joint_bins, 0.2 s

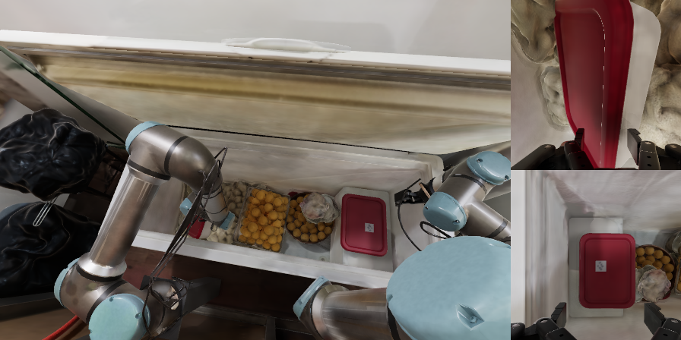R joints 50 -78 124 -134 -91 -38, 427 -486 660, -4 1 -100, 2 100 1, 88. L joints 70 -17 117 -166 -83 -197, 361 339 251, -34 24 -91, -12 -97 -22, 54. Camera 182 -47 1456, 36 12 -92, 15 -99 -7

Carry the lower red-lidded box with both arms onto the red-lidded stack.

128 128 128 128 128 128 255 128 128 128 128 128 128 157
